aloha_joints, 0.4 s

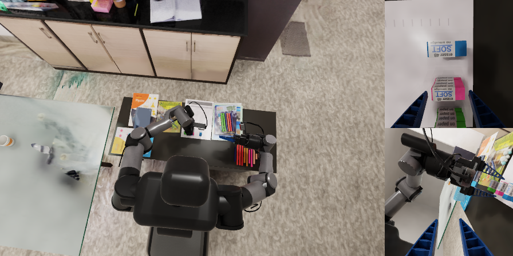R joints -25 -52 16 -53 -143 95 -133, 350 -211 208, 10 99 -4, 37 -7 -93, 29. L joints -69 21 -59 -62 72 72 131, 420 -23 58, 0 -27 -96, -100 1 0, 54. Camera 63 -47 1266, 30 2 -95, 10 -100 1
[-1.211, 0.361, -1.024, -1.089, 1.256, 1.265, 2.283, 0.53, -0.432, -0.906, 0.272, -0.921, -2.488, 1.659, -2.314, 0.28]

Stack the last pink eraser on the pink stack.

[-1.213, 0.458, -1.001, -1.259, 1.276, 1.332, 2.208, 0.54, -0.432, -0.906, 0.272, -0.921, -2.488, 1.659, -2.314, 0.29]
